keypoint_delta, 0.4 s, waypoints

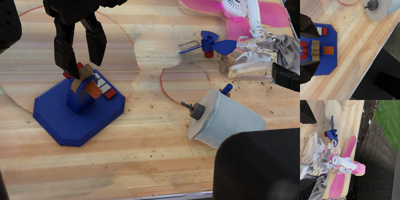R 460 690 567, -34 56 76, 91 -3 42, 108. L 17 698 489, 25 93 -28, -69 -3 -72, 49. Camera 850, 18 84 51, 98 -21 0

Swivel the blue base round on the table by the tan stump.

L501504499524501524473499471
